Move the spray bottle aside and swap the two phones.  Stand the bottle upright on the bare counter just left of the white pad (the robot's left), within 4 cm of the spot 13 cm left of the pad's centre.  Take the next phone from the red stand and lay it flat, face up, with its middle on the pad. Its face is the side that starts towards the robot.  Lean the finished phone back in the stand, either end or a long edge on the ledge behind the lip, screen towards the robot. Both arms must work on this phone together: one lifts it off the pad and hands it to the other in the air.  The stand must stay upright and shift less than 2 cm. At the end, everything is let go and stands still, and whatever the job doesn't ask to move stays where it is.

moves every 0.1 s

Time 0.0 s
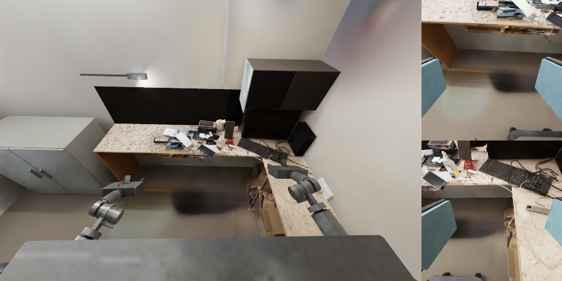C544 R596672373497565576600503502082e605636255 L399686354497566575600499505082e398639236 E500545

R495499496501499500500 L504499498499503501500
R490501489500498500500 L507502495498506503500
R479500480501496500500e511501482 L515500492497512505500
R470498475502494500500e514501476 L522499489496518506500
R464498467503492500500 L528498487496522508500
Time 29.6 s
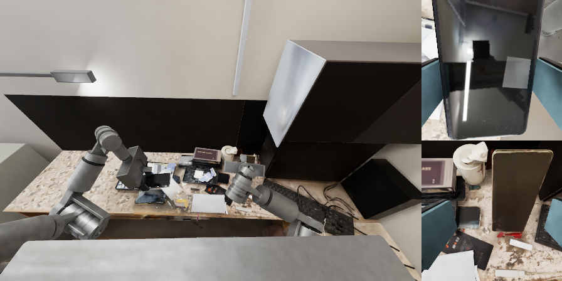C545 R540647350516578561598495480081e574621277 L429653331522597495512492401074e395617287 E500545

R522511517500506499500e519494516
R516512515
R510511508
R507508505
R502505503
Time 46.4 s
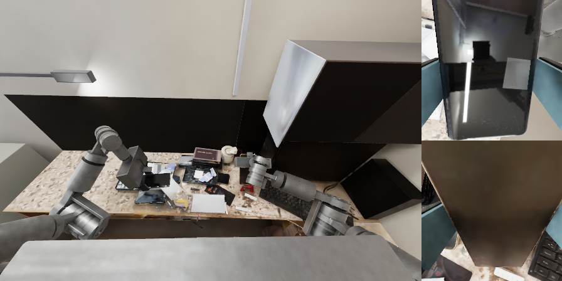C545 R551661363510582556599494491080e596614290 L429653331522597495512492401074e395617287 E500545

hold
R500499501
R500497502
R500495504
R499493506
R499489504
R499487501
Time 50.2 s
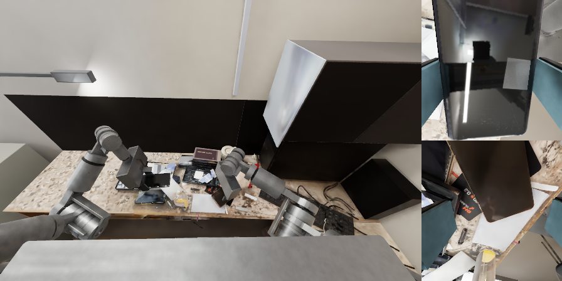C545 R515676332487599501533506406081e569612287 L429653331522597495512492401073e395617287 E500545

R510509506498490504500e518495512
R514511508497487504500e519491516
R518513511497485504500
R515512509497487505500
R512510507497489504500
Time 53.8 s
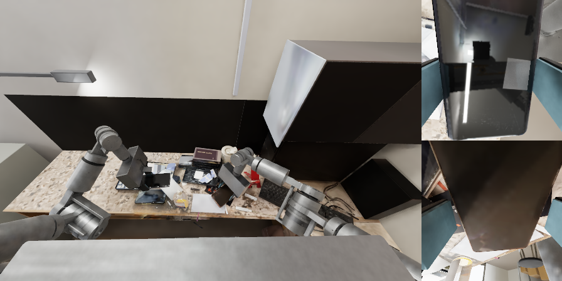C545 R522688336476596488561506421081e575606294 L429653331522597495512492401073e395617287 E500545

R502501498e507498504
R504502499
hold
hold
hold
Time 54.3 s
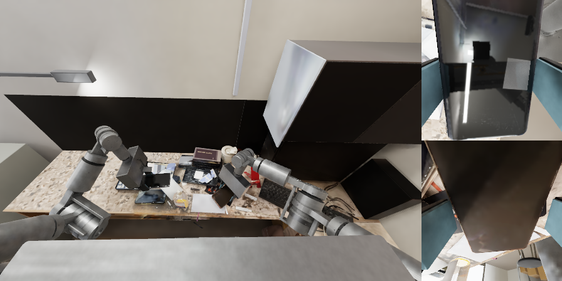C545 R523688335476596488561505421081e577606295 L429653331522597495512492401073e395617287 E500545

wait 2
R500501500
R500502500
R500503500
R500503500
R500503500
R500503500
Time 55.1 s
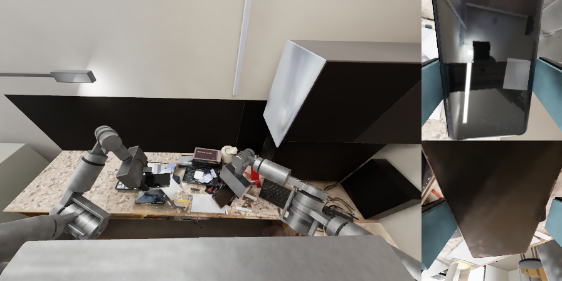C545 R524689336477597488561505421082e577606295 L429653331522597495512492401073e395617287 E500545

R500503500
hold
Re501497503
Re502497503
hold
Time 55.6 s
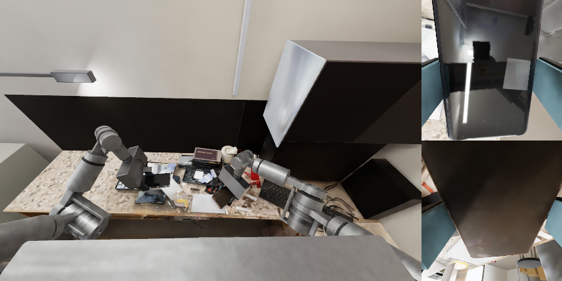C545 R523690335476596488561505421082e576605295 L429653331522597495512492401073e395617287 E500545

hold
hold
hold
hold
hold
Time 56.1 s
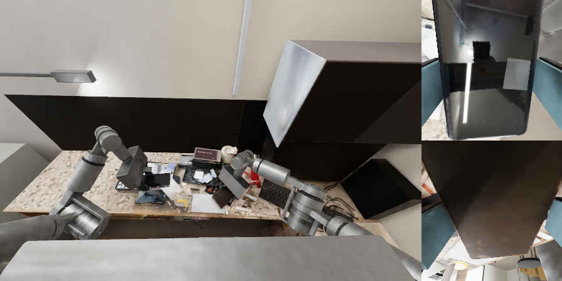C545 R523690335476596488561505421082e577605295 L429653331522597495512492401073e395617287 E500545

hold
hold
R500501500501500501500
R500501500502499502500
R500502500503499502500
R499502500504499502500
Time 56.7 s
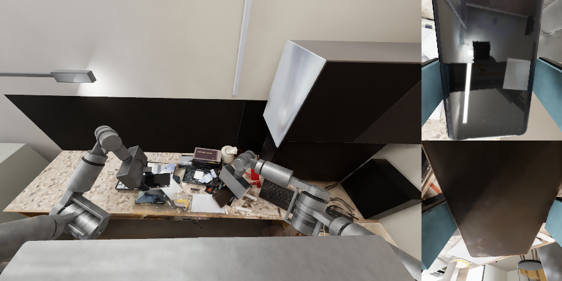C545 R522690336474596491562510422082e580607295 L429653331522597495512492401073e395617287 E500545

R500502500504498502500
R500501500503498502500
R500501500
R500501500501500501491
R500501500501500501491e506500502
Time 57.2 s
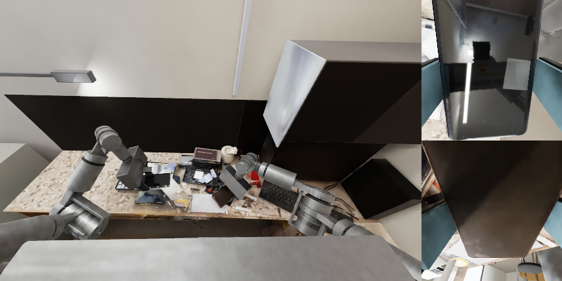C545 R522690336472596494563514424080e584609294 L429653331522597495512492401073e395617287 E500545

R500501500500500500482
R501500500500500500491
R499500499500500501491
R499501499500500500491
hold
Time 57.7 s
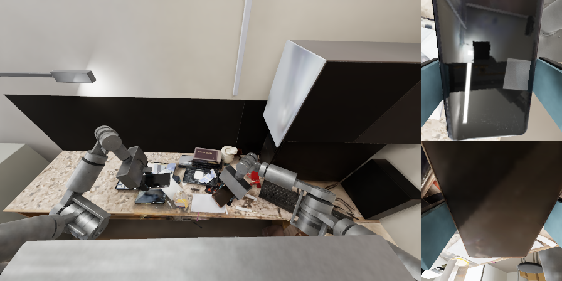C545 R522690336472596494563514424080e584608294 L429653331522597495512492401073e395617287 E500545

hold
hold
hold
R500500500500500500514
hold
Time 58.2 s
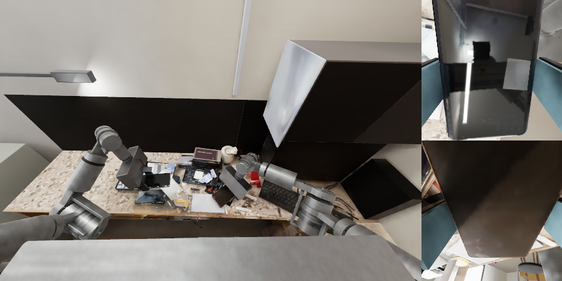C545 R522690336472596494563514423080e584608294 L429653331522597495512492401073e395617287 E500545

hold
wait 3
R500501500
R501502501
R501502501
R501502501
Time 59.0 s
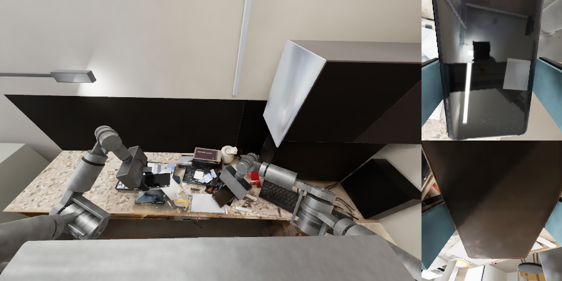C545 R523691336472596494563514423082e585608294 L429653331522597495512492401073e395617287 E500545

R501502501
R501502500
R501501500500500500491
R500501500500500500491
R500501500500500500482
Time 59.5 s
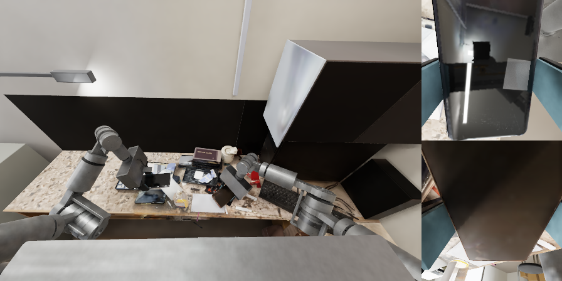C545 R523691336472596494563514423080e585608294 L429653331522597495512492401073e395617287 E500545

R500501500500500500491
R500501500500500500491
R500500500500500500491
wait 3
R500499500
R500498500499500499490
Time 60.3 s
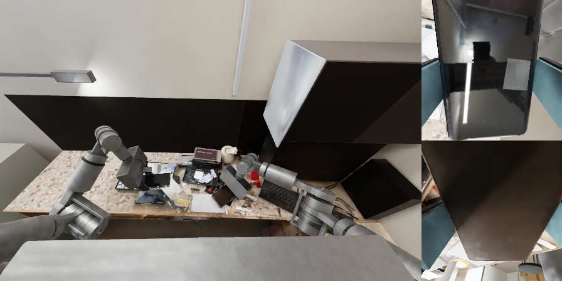C545 R523691336472596494563514423080e584608294 L429653331522597495512492401073e395617287 E500545

R500496500498501498490
R499493500498502497490
R495493499497504496490
R491493497497507497490
R486495495498510498490
